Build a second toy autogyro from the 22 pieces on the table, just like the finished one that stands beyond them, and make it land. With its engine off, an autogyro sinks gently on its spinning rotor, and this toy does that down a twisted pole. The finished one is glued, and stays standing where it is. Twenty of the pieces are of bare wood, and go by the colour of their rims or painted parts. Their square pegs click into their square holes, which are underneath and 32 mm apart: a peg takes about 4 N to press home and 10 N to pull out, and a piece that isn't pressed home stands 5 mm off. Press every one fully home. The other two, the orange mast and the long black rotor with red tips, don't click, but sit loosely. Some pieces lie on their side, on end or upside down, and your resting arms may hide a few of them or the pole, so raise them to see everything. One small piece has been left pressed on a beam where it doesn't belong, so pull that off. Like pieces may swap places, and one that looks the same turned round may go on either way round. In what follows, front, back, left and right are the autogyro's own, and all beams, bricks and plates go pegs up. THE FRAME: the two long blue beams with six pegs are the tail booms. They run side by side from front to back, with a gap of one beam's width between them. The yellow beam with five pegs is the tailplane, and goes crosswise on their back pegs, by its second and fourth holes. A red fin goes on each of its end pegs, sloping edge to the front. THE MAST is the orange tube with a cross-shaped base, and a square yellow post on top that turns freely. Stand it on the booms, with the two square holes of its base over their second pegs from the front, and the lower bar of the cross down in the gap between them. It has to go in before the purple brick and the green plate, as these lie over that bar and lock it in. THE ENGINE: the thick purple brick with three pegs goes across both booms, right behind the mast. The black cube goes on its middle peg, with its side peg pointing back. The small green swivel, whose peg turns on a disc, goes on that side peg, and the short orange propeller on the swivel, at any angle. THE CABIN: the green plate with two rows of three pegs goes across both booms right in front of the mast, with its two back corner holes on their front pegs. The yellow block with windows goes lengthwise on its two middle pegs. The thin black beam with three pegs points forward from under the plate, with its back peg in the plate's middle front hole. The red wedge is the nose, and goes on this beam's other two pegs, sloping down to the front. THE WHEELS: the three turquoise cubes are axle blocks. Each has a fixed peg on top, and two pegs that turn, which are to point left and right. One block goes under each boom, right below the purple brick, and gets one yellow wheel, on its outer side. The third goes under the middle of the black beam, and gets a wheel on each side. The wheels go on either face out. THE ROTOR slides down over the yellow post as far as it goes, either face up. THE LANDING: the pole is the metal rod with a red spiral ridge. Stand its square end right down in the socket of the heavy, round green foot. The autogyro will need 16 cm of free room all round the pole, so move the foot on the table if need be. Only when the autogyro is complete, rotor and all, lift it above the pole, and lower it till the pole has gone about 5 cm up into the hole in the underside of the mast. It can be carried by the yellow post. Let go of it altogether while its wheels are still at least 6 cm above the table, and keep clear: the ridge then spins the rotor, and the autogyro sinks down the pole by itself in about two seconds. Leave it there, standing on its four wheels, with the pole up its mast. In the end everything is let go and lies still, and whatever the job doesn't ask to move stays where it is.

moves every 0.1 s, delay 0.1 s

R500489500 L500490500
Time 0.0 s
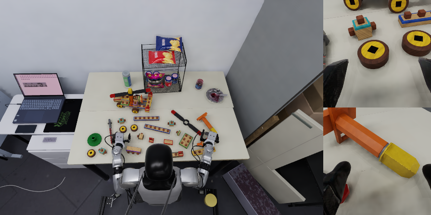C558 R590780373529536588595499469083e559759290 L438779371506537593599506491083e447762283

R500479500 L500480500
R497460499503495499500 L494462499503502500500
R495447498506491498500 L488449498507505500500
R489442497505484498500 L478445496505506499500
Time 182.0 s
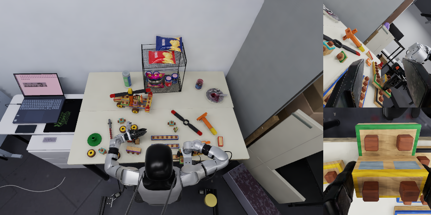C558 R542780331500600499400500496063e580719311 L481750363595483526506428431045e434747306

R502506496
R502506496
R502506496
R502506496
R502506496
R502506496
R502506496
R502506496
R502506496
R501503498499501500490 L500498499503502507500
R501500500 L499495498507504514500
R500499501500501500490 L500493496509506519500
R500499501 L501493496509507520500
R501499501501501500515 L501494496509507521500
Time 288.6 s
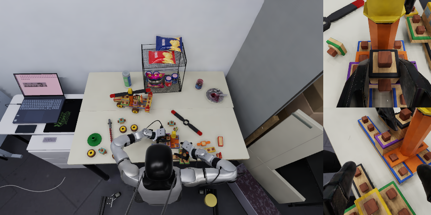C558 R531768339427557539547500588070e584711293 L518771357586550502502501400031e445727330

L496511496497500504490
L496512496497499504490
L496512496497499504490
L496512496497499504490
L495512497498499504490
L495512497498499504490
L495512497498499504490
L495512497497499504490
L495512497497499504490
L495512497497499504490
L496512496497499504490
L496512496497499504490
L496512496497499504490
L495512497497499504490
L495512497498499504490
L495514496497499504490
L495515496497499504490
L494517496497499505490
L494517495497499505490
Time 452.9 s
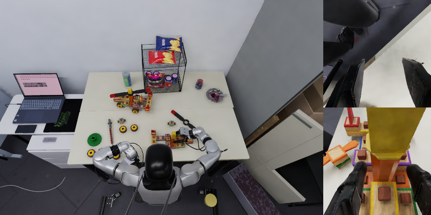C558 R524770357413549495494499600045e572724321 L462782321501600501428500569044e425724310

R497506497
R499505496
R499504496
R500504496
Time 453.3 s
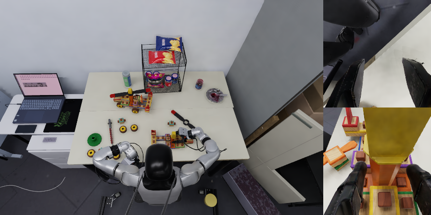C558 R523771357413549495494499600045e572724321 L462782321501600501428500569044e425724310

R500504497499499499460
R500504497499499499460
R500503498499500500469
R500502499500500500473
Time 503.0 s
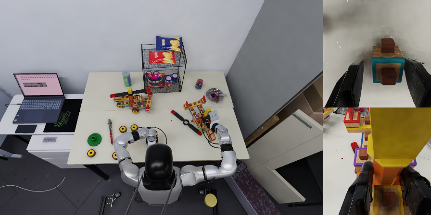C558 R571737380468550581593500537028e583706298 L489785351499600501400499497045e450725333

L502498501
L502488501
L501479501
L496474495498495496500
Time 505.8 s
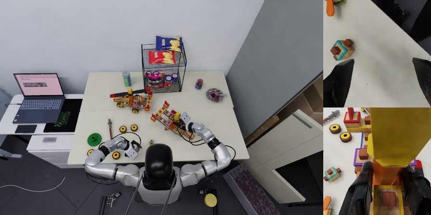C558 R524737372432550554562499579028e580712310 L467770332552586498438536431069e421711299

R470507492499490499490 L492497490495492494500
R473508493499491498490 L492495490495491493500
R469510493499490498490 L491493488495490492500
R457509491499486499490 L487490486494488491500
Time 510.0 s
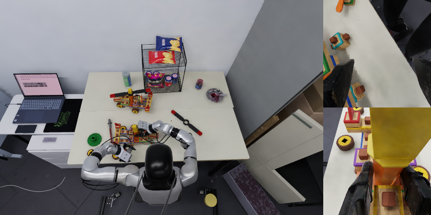C558 R463757360415553497497500600028e539726336 L461766327563578502458536417069e421705291

R500505482
R500504487500500500490
R500504490
R501504492
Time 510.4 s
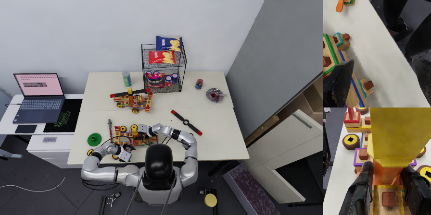C558 R463757355415553497496499600028e542727336 L461766327563578502458536417069e421705291

R501504491499501499490
R501504491
R500504492
R500504494
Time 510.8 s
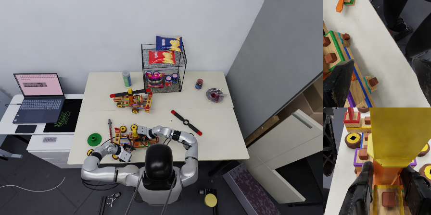C558 R463758352416554498497499600028e543727336 L461766327563578502458536417069e421705291

R500504497
R501505498
R501505499
R500503499
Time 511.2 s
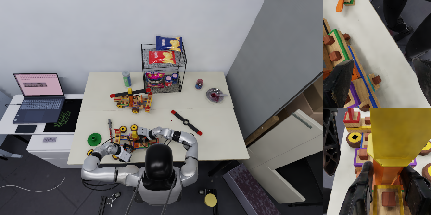C558 R463759351416555497497500600028e543728335 L461766327563578502458536417069e421705291

hold
hold
hold
hold
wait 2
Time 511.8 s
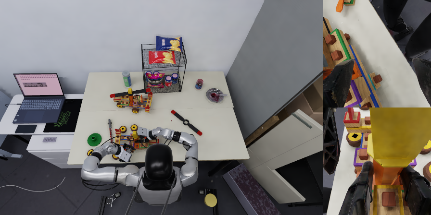C558 R463760351416555498497500600028e543728335 L461766327563578502458536417069e421705291

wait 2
R499500500
R499501500500500499490
R500502500
R500503501
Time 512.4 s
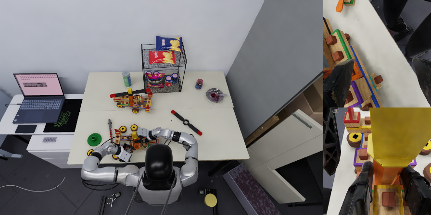C558 R463760351416554497497500600028e543729335 L461766327563578502458536417069e421705291

R501503502
R501504503
R502503502
R502502502
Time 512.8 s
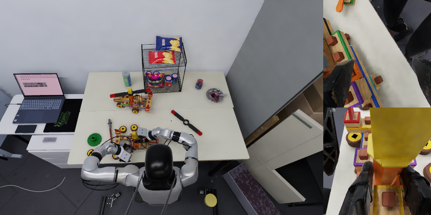C558 R463761351416555498497500600028e543729335 L461766327563578502458536417069e421705291

R502502500
R502502500
R502502499
R501502499
R500502500
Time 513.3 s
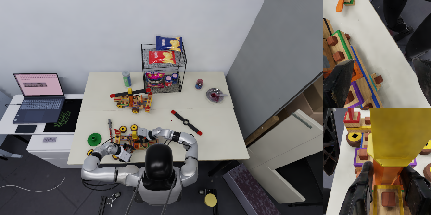C558 R463761351416554498497500600028e543729335 L461766327563578502458536417069e421705291

R500502500
R500503501
R500502502
R501502503
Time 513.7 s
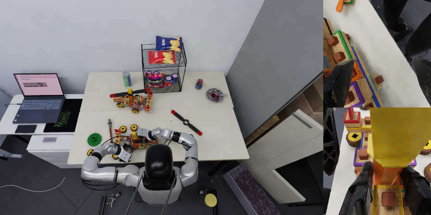C558 R463761351416555498497500600028e543729335 L461766327563578502458536417069e421705291

R501501503
R501502501
R501503499
R501502499
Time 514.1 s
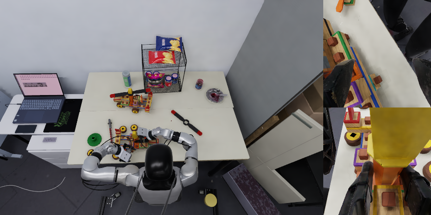C558 R463761352416555498498500600028e542729335 L461766327563578502458536417069e421705291

hold
hold
hold
R503505501499501500490
R504509501
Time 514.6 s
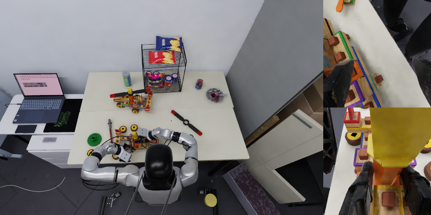C558 R463762351416555498497500600028e543729335 L461766327563578502458536417069e421705291

R505510502499501499490
R506512502499502497490
R507513503499502497490
R508515503498502496490
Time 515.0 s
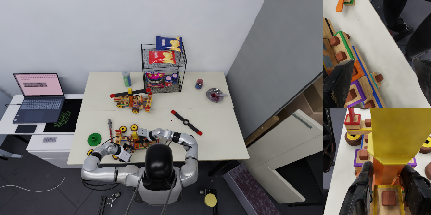C558 R463763351415553498498500600028e543730335 L461766327563578502458536417069e421705291

R509517503498502496490
R509518503498503495490
R509518503498503494490
R509517503498503494490
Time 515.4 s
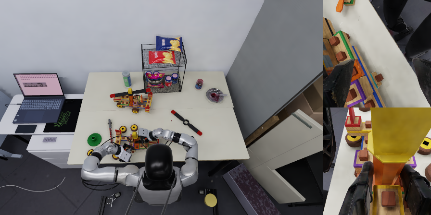C558 R463763351414551497497500600028e544731334 L461766327563578502458536417069e421705291

R509517503498503494490
R509517502498503494490
R509517502498503493490
R509516502498502493490
R508515502498502494490
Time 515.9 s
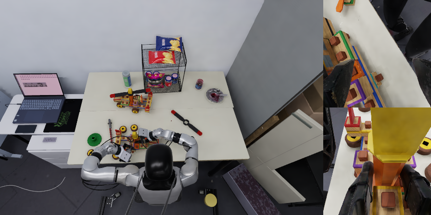C558 R463763351414551498497500600028e544731334 L461766327563578502458536417069e421705291

R508515502498502494490
R508515502498502494490
R508515502498502494490
R508515502498502494490
R508515501498502494490
R508515501498502494490
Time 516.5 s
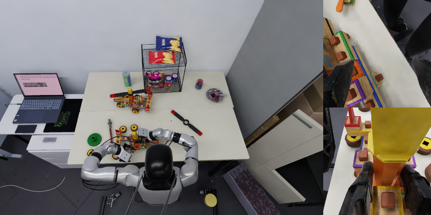C558 R463763351414551497497500600028e544731334 L461766327563578502458536417069e421705291

R508514501498502494490
R508515501498502494490
R508515501498502494490
R509515502498503495490
R509515503498503496490
R509515503498503497490
R510515504498503497490
R509515504498502496490
R509515503498502495490
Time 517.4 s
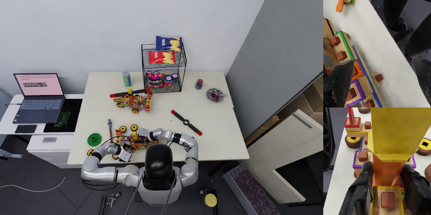C558 R463763351413549497497500600028e544732334 L461766327563578502458536417069e421705291

R509515503498503494490
R509515503498503494490
R508515503498503494490
R508515503498503494490
R509515503498503494490
R509515503498503494490
R508515503498503495490
R508515503498503494490
R509515503498503494490
R509515503498503494490
R509515503498503494490
R509515503498503495490
R509515504498503496490
R510515504498503497490
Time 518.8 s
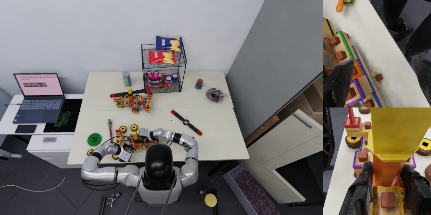C558 R463763352412548497497501600028e544732334 L461766327563578502458536417069e421705291

R509515504498503497490
R509515504498503496490
R509515504498503495490
R509515504498503495490
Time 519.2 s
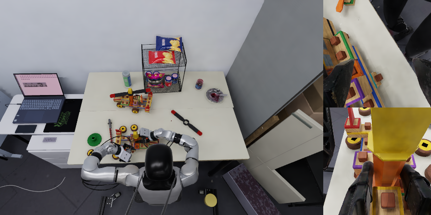C558 R463763352411546497497501600028e545733333 L461766327563578502458536417069e421705291

R509515504498503495490
R509515504498503494490
R509515504498503494490
R509515504498503494490
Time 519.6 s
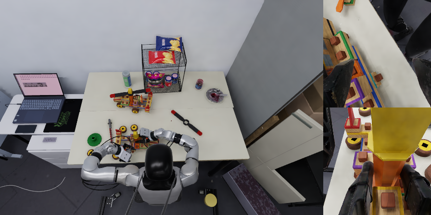C558 R463763352411546497497501600028e545733333 L461766327563578502458536417069e421705291

R509515504498503494490
R509515504498503494490
R508515504498503494490
R509515504498503494490
R509515504499503494490
R508515503499503494490
R509515504498503495490
R510515504498503496490
R510515505498503497490
R510515505498503497490
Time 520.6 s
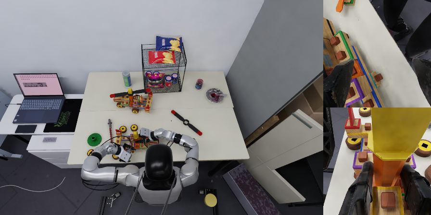C558 R463763352411545497497501600028e545733333 L461766327563578502458536417069e421705291

R509515505498503496490
R509515504498503495490
R509515505498503494490
R509515504498503494490
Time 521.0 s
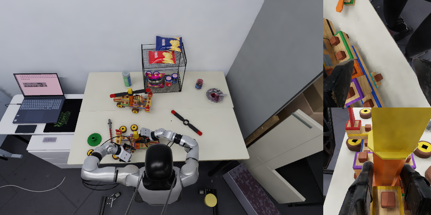C558 R464763352410543496496501600028e545734333 L461766327563578502458536417069e421705291

R509516504498504494490
R509515504498504494490
R509515504498503494490
R509515504498503494490
R509515504498503494490
R509515504498503494490
R509515504498503494490
R509515504498503494490
R509515504498503494490
R509515504498503494490 L494495508500492497500
R509516504498503494490 L488490517499485494500
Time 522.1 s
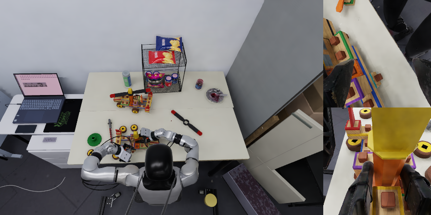C558 R464763352410543496496501600028e545734333 L461765327563578502458536417069e421705291

R509515505498503494490 L484486524498479491500
R509515505498503494490 L483485525497478491500
R509516504498504494490 L482484525497478491500
R509516504498504494490 L482484525498478491500
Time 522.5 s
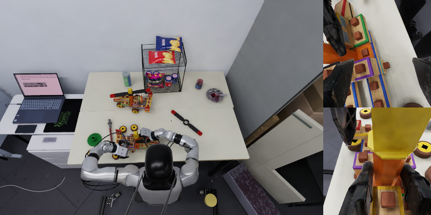C558 R464763352410543496496501600028e545734333 L456761334568572515481536409069e421705290

R509515504498504494490 L481485526498477491500
R509515504498503494490 L481485526497477491500
R509515504498503494490 L481485526497477491500
R509515504498503494490 L480484526498477491500
